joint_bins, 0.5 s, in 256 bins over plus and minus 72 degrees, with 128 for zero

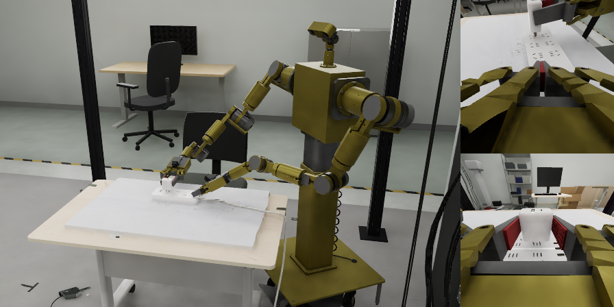R joints -62 70 -146 42 -15 44 -136, 675 -201 80, 55 82 -17, 83 -56 0, 47. L joints -105 -107 151 -68 19 39 -30, 571 -110 48, 60 -58 -56, -70 -72 0, 0. Camera 1030 1617 890, -32 -88 -34, -94 34 0

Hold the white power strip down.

129 130 128 123 128 130 127 87 128 128 128 128 128 128 128 0
